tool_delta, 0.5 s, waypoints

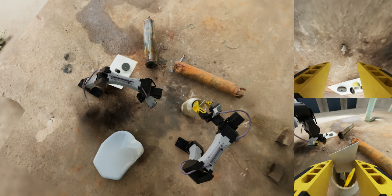R 331 885 169, -54 33 78, 83 4 56, 47. L -12 1054 268, -1 100 1, -83 0 -55, 59. Camera 1139, 0 97 24, 100 0 0

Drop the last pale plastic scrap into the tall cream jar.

R511497497501504497455 L507502501500501502501
